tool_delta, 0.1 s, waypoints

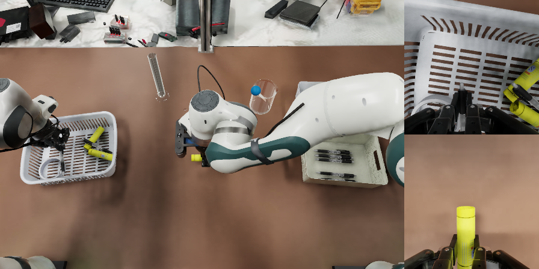R -1 889 391, 0 100 1, 0 -1 100, 23. L -533 879 435, 0 100 0, 95 0 32, 13. Camera 937, -2 88 48, 100 2 0

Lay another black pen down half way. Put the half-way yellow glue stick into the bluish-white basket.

R498498448501500500477 L508503430500499501487
